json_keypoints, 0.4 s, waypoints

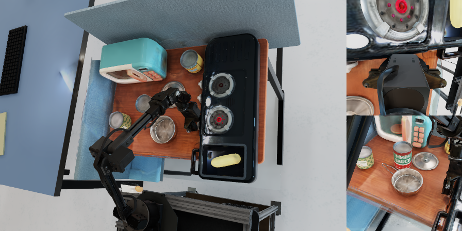R 305 -129 28, -38 -11 -92, -92 -3 39, 29. Camera 160 -499 892, 17 46 -87, 11 -89 -45
{"arm": {"points": [350.5, -115.6, 138.0, 327.1, -128.5, 18.5, 282.3, -130.1, 37.4]}}

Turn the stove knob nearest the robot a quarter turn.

{"arm": {"points": [323.3, -117.0, 147.6, 320.3, -129.9, 26.9, 283.3, -131.3, 33.8]}}
